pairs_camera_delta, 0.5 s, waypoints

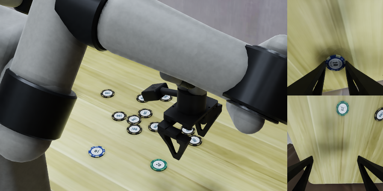R 94 97 967, 1 83 56, 62 -44 65, 89. L -256 -77 1398, -1 82 57, -83 31 -47, 39. Camera 768, 0 -82 -57

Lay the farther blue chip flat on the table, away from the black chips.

R: position x=+0 y=+3 z=-1 | L: position x=+1 y=+3 z=+4 rotation rx=+0.3 ry=+1.0 rz=+0.1 grip=-6
